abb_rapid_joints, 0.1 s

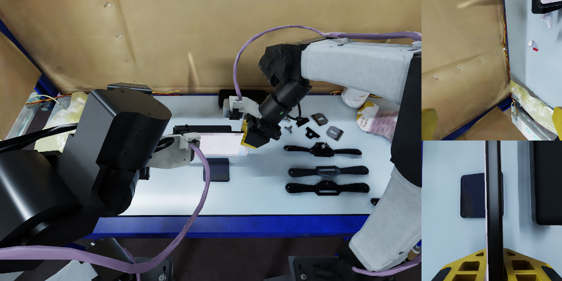R joints 19 108 77 -62 -33 -69, 286 -41 79, -22 50 -84, 97 1 -24, 8. L joints -44 41 48 -51 -41 68, 218 171 240, 85 10 -52, -53 12 -84, 94. Camera -20 46 562, 54 -1 -84, -1 -100 0
T_ROB_R: MoveAbsJ [18.6,108.0,77.4,-62.5,-32.7,-69.1], vmax, fine, tool0;
T_ROB_R: g_MoveTo 8.2;
T_ROB_L: MoveAbsJ [-43.8,40.9,48.2,-51.2,-40.9,68.1], vmax, fine, tool0;
T_ROB_L: g_MoveTo 93.9;

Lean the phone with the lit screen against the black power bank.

T_ROB_R: MoveAbsJ [18.7,107.8,77.1,-62.3,-32.4,-68.4], vmax, fine, tool0;
T_ROB_R: g_MoveTo 0.0;
T_ROB_L: g_MoveTo 94.4;
